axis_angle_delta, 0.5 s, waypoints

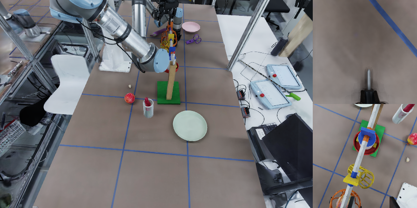R 397 -117 436, 0 -5 -100, -93 -37 2, 64. L 514 273 20, 4 -4 -100, 66 75 0, 18. Camera 406 -1129 996, -2 57 -82, 100 7 2

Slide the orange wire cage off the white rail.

right position: 3.8 15.3 -1.5; rotation: 0.14 -0.02 -0.99 18.2; gripper: 6.5
left position: -0.1 -0.1 -0.3; gripper: 4.0
